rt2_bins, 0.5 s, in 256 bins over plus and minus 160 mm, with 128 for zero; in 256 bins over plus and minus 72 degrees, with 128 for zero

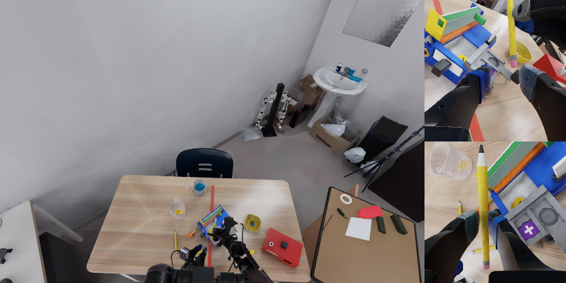R 276 -20 165, 58 50 -64, 9 -82 -56, 8. L 195 33 143, 84 -53 -11, -39 -74 54, 28. Camera -66 -15 1238, 67 3 -74, 5 -100 1

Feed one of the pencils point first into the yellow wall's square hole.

0 130 135 128 130 127 127 255 127 128 127 128 128 128 175
